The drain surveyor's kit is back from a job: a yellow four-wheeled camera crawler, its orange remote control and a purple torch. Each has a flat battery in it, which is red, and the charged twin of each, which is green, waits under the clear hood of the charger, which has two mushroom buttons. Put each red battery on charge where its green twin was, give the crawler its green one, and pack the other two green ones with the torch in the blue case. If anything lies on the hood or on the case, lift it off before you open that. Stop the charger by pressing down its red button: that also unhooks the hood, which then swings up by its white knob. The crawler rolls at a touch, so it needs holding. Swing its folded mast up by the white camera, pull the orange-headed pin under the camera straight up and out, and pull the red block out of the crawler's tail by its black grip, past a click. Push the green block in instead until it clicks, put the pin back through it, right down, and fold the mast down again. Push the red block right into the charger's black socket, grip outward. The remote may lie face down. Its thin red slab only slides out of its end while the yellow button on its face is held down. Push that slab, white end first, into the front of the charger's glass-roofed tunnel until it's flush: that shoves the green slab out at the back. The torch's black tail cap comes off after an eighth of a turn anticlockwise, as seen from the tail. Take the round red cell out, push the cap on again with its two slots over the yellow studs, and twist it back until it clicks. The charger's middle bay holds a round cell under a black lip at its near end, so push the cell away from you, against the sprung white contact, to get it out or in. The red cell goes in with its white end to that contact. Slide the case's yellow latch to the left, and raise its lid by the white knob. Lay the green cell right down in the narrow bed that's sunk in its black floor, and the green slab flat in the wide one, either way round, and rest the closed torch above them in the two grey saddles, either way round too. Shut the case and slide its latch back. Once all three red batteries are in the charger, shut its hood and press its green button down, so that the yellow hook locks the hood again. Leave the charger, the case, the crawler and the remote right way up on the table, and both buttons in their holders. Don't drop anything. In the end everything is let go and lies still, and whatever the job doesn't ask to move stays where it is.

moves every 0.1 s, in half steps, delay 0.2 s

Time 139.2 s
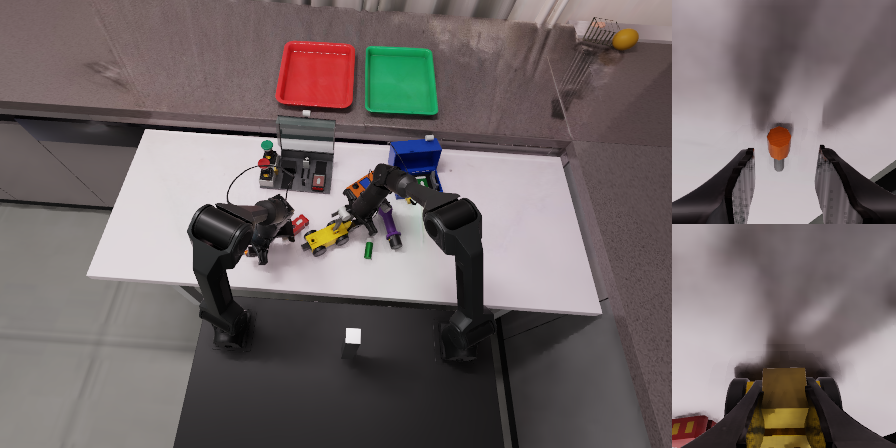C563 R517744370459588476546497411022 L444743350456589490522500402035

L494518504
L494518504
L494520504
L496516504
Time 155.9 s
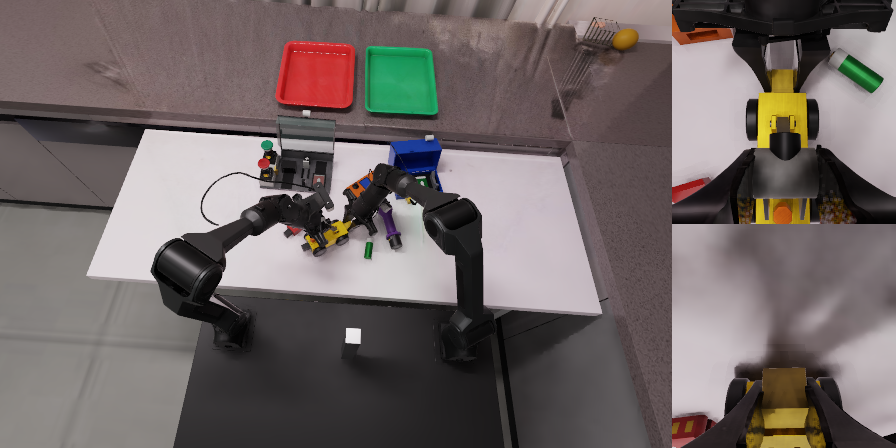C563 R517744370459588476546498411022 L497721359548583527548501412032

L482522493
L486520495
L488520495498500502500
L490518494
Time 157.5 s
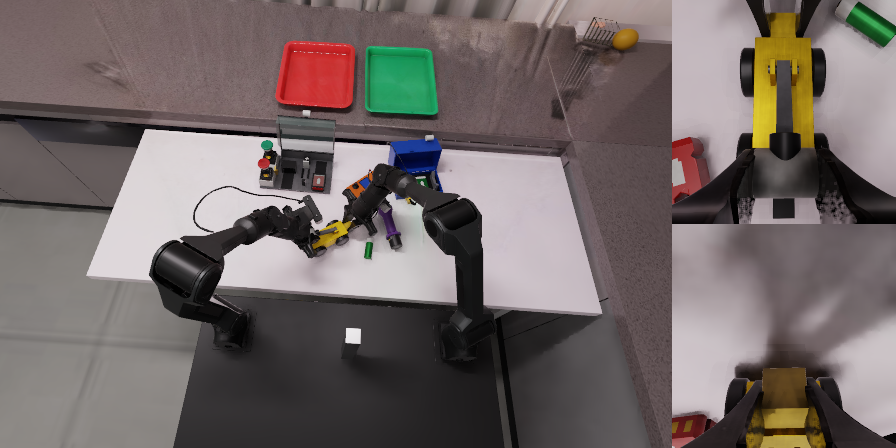C563 R517744370459588476547498412022 L491729356547584527548501412032

hold
R500500500500500500523 L500502500498502502518
R500500500500500500523 L500502500498502502518
R500500500500498500517 L502500498498500500510
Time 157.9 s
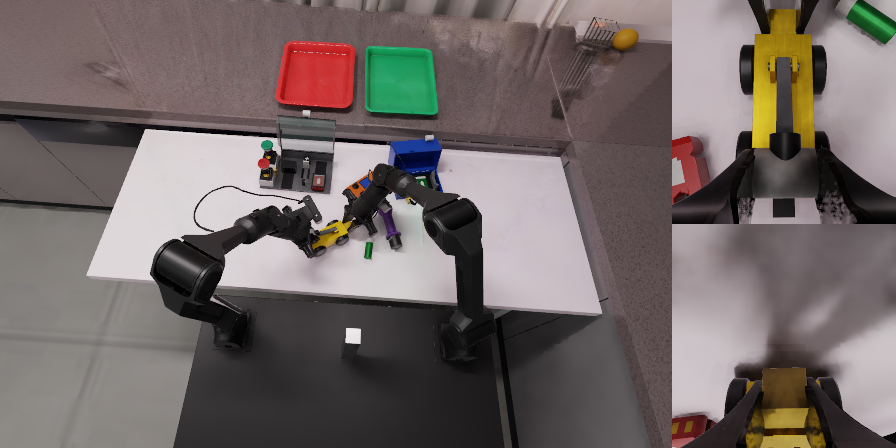C563 R517744370459588476546497411024 L490730356546585526548501412036

L504496498
L504496498
L504496498
L502498498
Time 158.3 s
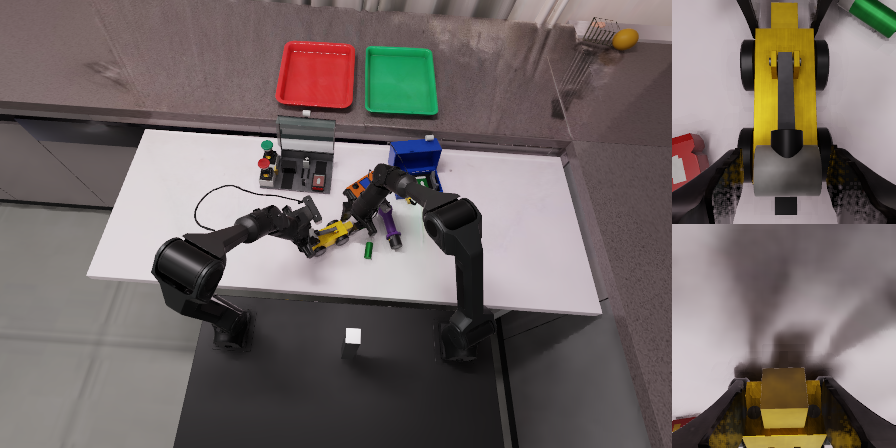C563 R517744370459588476545497411043 L490730356546585526547501412049

L502498496
hold
R512476507 L490476492
R525454513502500500500 L477454487
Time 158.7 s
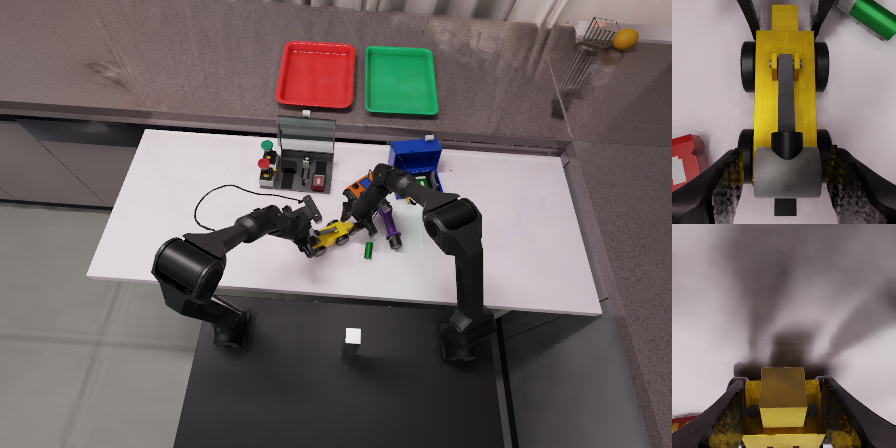C563 R517744370459588476546497411043 L490730356546585526548501412049

R542442496508496496500 L456452498500492502500
R555440477514490491500 L440462507498482506500
R545458470512490491500 L449478512498482506500
R546476454513484487500 L453488518498482504500
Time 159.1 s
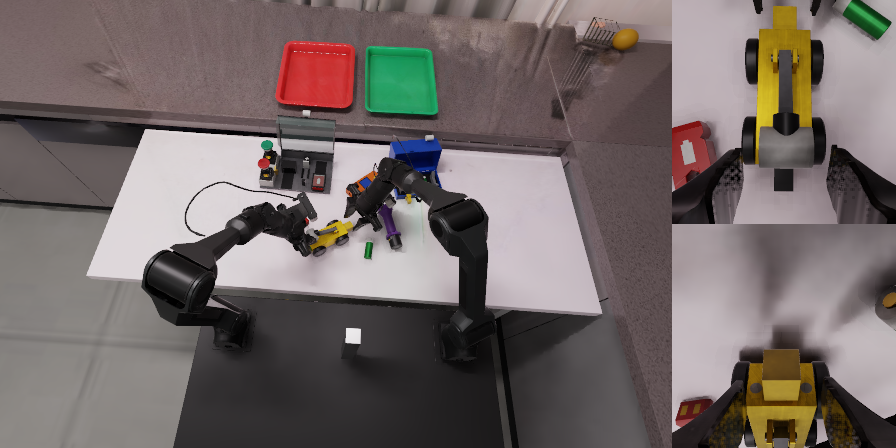C563 R521737370459588477547499412043 L486724355545586525550500413049

R549484442515480483500 L451496522498482504500
R545490442517480483500 L455498522498482504500
R540494448523476481500 L453508524498480504500
R538498452527472481500 L451516524498480504500
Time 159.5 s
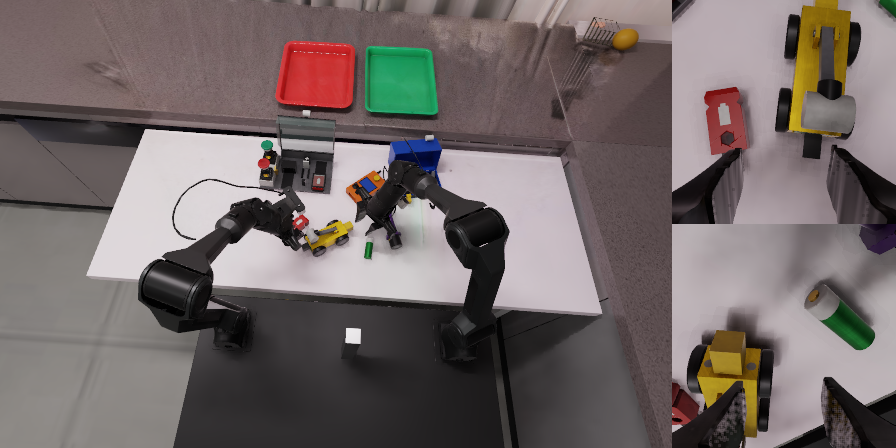C563 R528731363466592480554501416043 L477723357539588528559499419049

R529508469531470479500 L453528522498482504500
R517516483533470476500 L457538520498484506500
R508522498535470476500 L469546515498488504500
R502526504535470476500 L478548511500492504500
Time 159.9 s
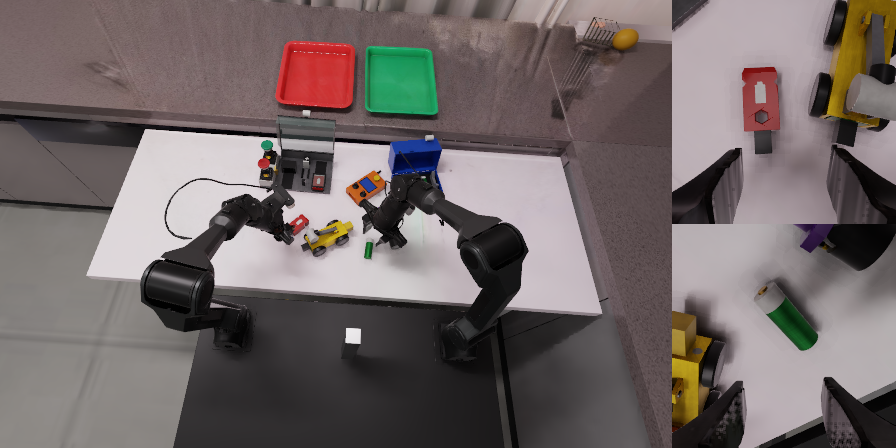C563 R533728354477597487567506426043 L470724361535589531567499426049

R500526508535470476500 L488548505
R500524510535468476500 L494546502
R501524512535468478500 L496542502
R499522512537468478500 L496538500
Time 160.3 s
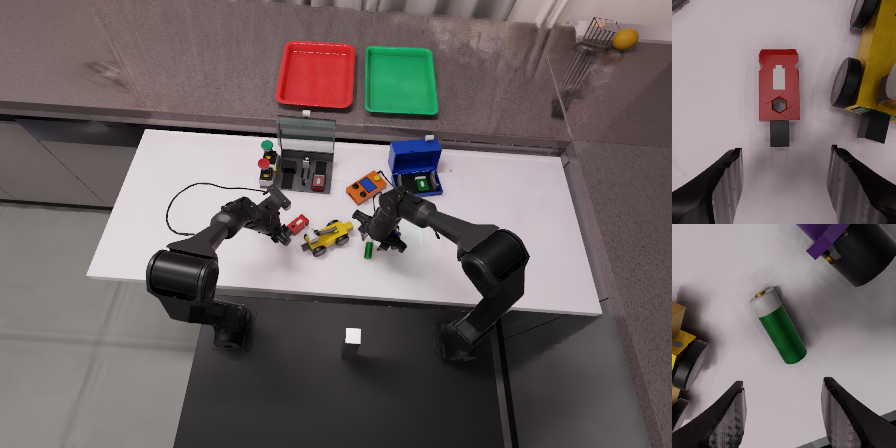C563 R533730352489599498578508438043 L467730362532589531569500428049

R497522514537468478500 L496536500
R495520514535468480500 L496532498
R495516516527474487500 L496526496
R493514514527472487500 L496518496
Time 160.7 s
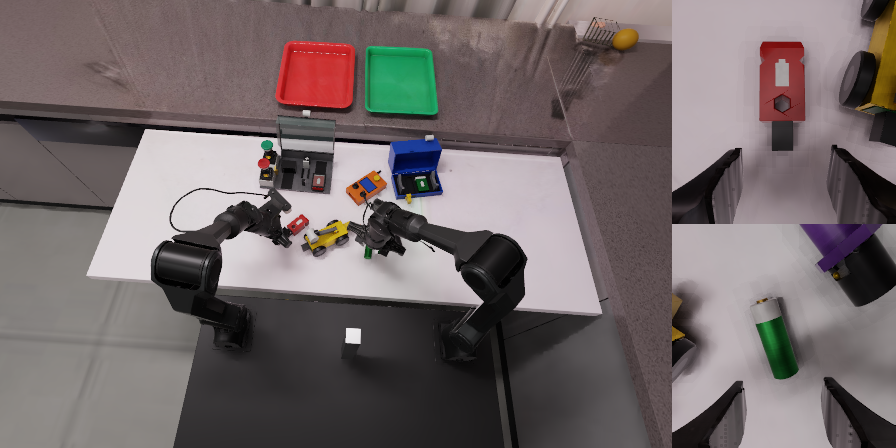C563 R533732350500599512588506452043 L467735363532589532570500429049

R491516512531470483500 L496514494
R493514514525474487500 L496512494
R491514514527472487500 L496512494
R491518512529468483500 L496512494
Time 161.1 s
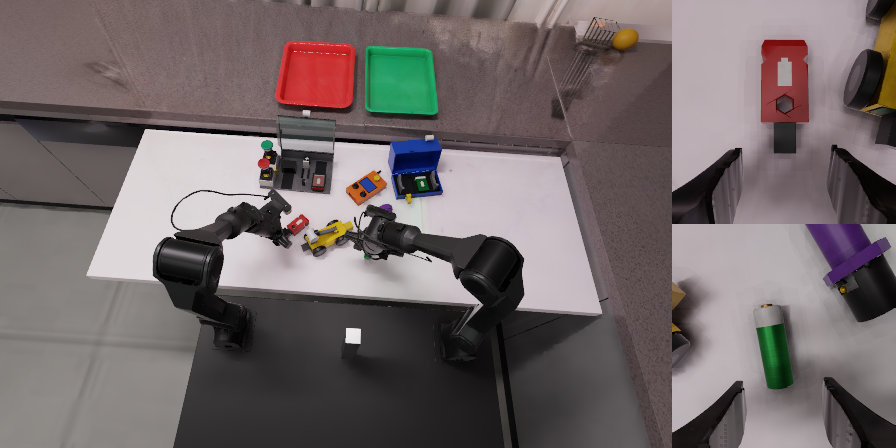C563 R532734350507596526594502466043 L467736363533589533570500429049

R490516510523472487500 L498508494
R491512512516480491500 L498504496
R493512512510486496500
R494512510506488496500
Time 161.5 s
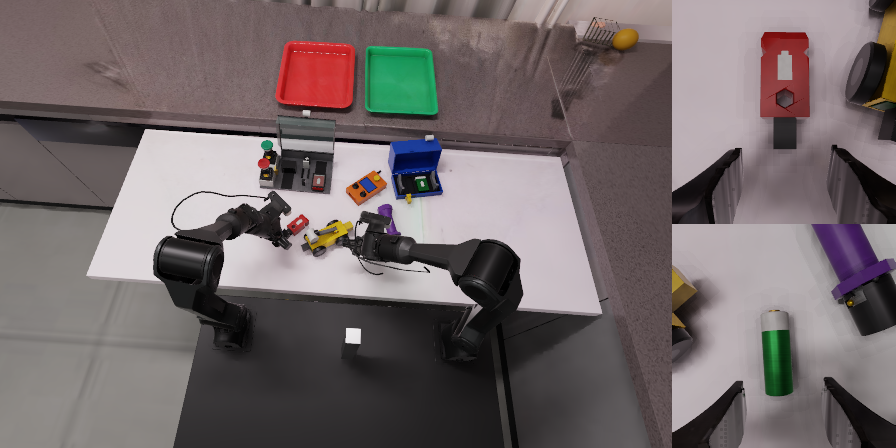C563 R532735350509592537597500475043 L467738363532589532571501429049

R494512510506488496500
R494512510506488496500
R496510508504490496500
R496506506504494498500
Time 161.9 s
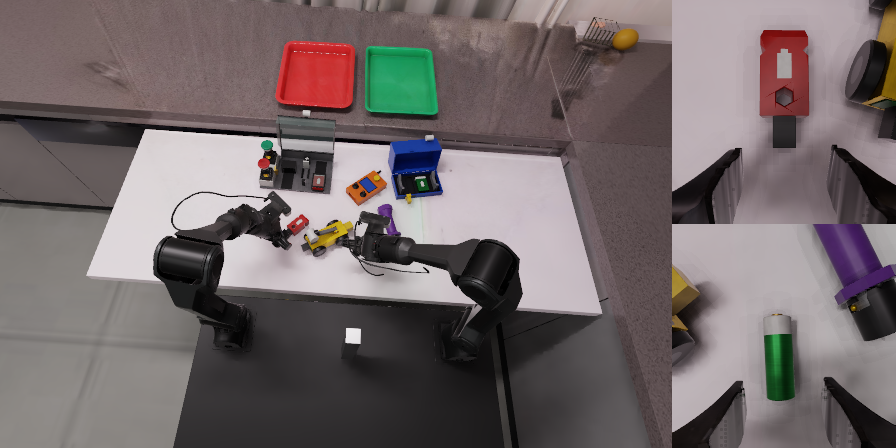C563 R532735350509592538597500476043 L467738362532589532570501429049

hold
hold
hold
hold
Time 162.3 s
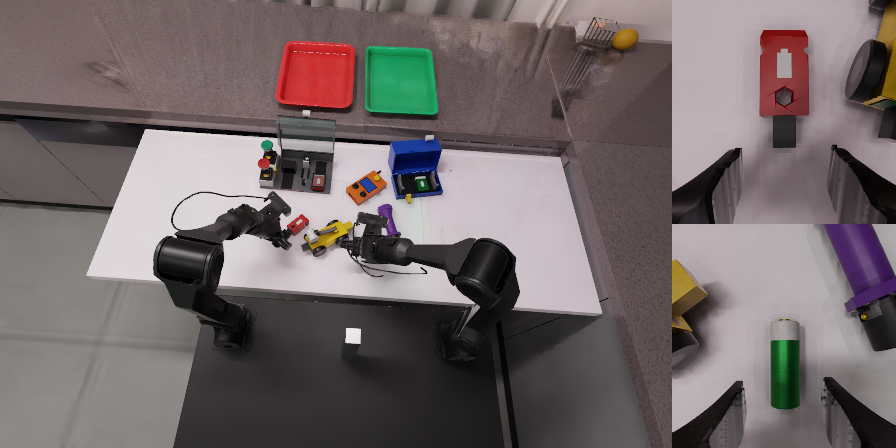C563 R531736351508591541598500481043 L467738362532589532570501429049

hold
R504514506 L506516504498500500487
R507526512500504500500 L508528508498502500487
R507532516 L511532512498502500493
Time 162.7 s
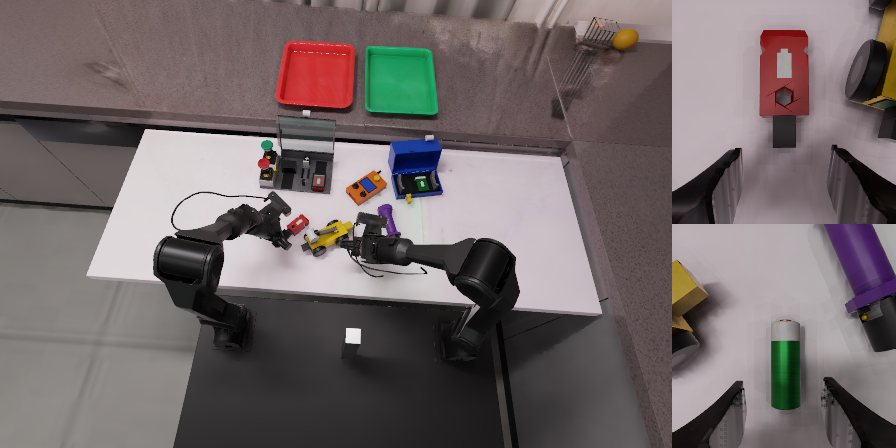C563 R531737351508591541598499481043 L467738362532589532570501429046

R507528518 L511528512
R507522516 L511522512
R505518512 L509516512
R504514510 L508510510
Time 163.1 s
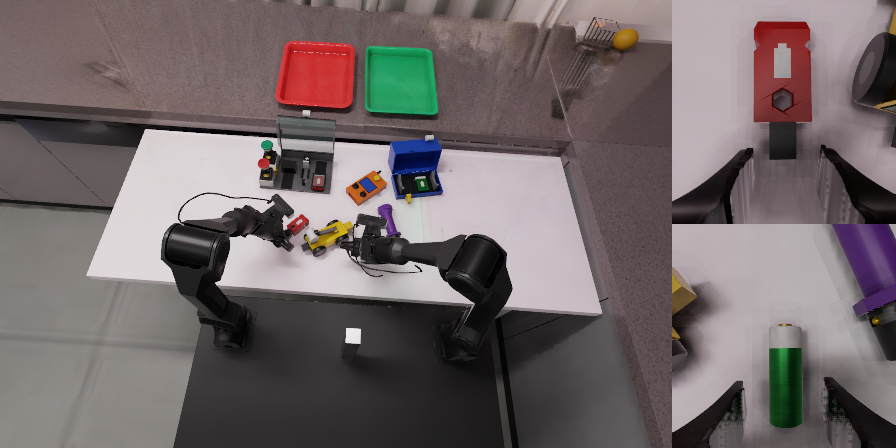C563 R531741353509591541598499480043 L468743363531590530570500429036

R504514510 L508508510
R507514512 L510510508
R507514512 L510510510
R506508508 L510506508
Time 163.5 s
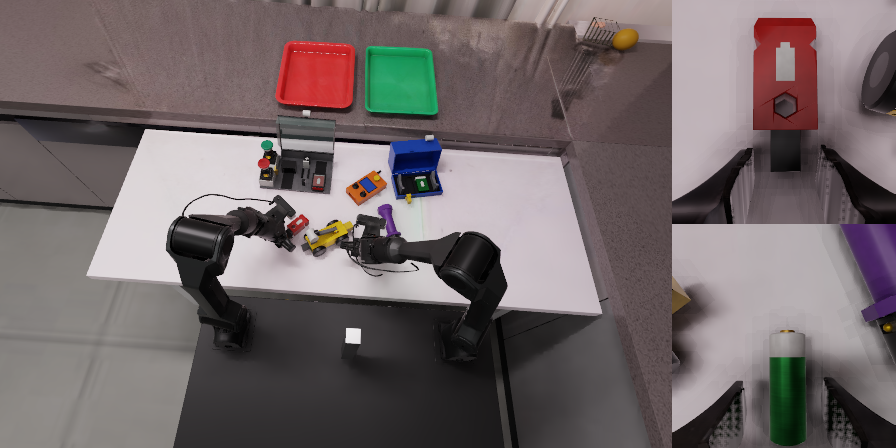C563 R531744354509591541598499481043 L469746364531590530570500429036

R504502506 L508500506
R504500504 L508494506
R506498504 L508494504
R504498504 L508494504
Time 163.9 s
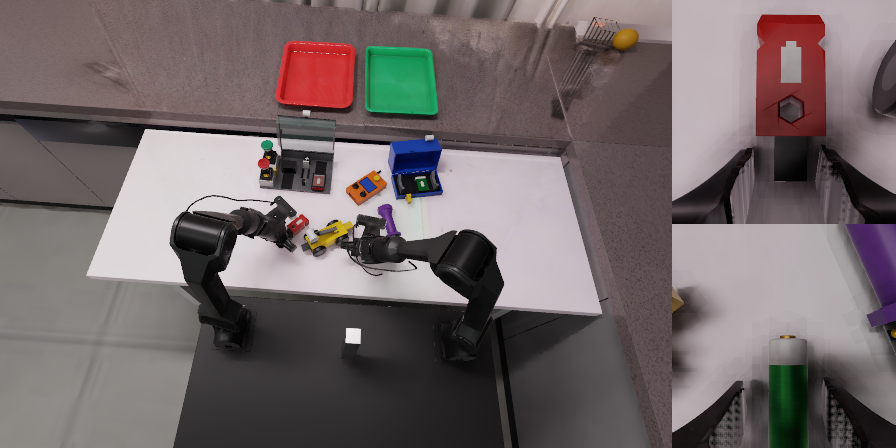C563 R531746355509591541598499481043 L469748365530590531571501429036

R506498504 L508494504
R504498502 L506494504
R504498502 L506494504
L506496502
L504496500
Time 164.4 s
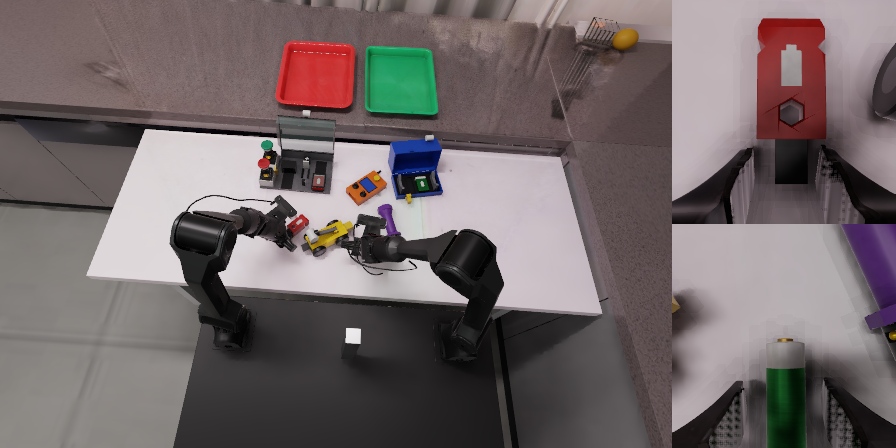C563 R532746356509591541598500480043 L469748366530590532571501429036

L504498498
hold
hold
hold
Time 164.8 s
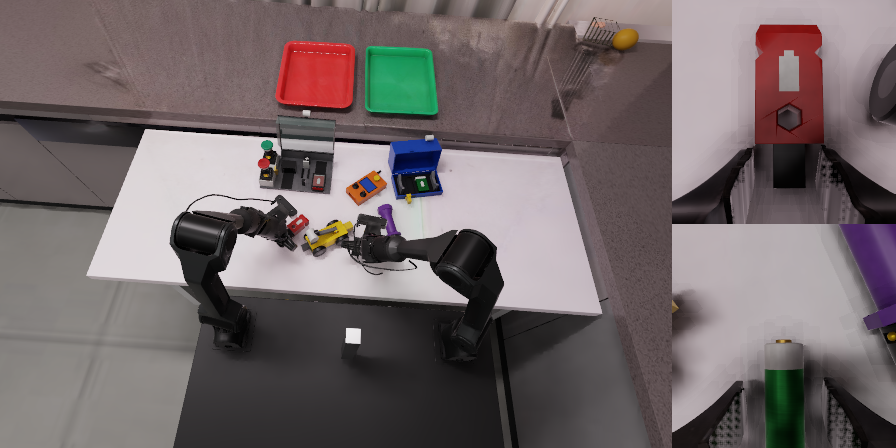C563 R532746356509591541598500480043 L469748366531590531570501429036

R500498500500502498460 L500500500500500500464
R500498500500502500460 L500500500500500500464
R500498500500502500472 L500498500500500500479
R498498500500500500479 L500498500500500500485
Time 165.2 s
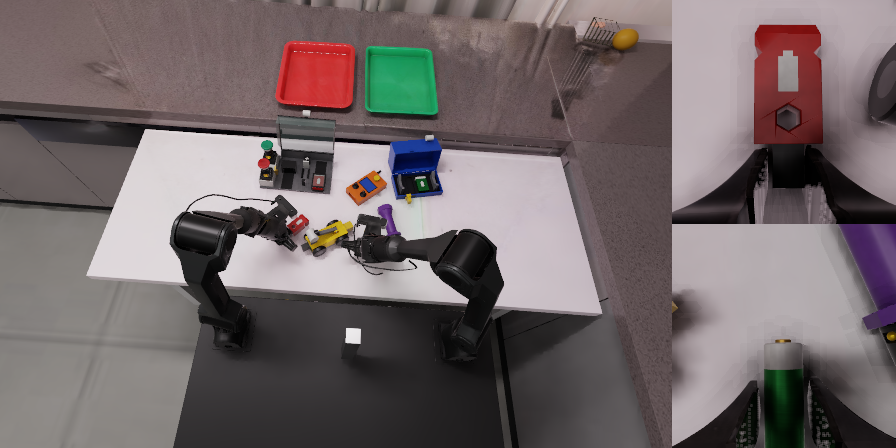C563 R532746356509591541598499480025 L469748366531590531570500429018

R498498500500500500479 L500500500500500500485
R498498500500500500479 L500500500500500500485
hold
hold
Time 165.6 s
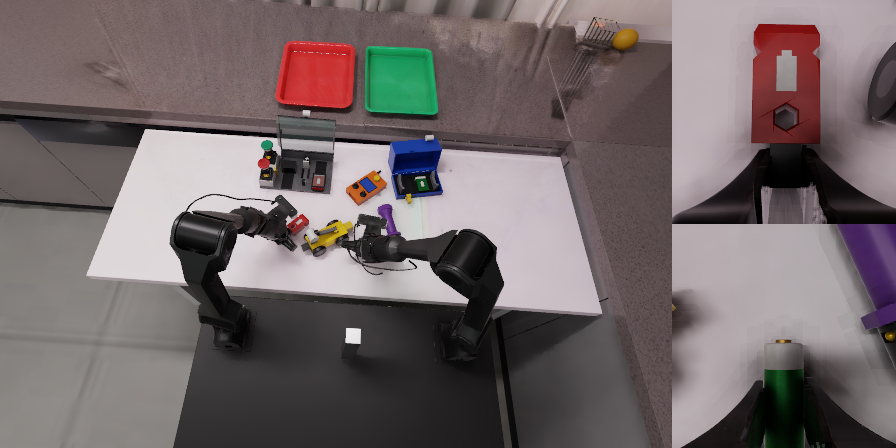C563 R532746356509591541598499479021 L469748366531590531570500428016

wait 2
R498470502 L500472500
R496442502 L500444500
R509424520502496500490 L499428512502490500490
R524422537502494500490 L495424526502480500490
R537440556502490500490 L492444538502470500490
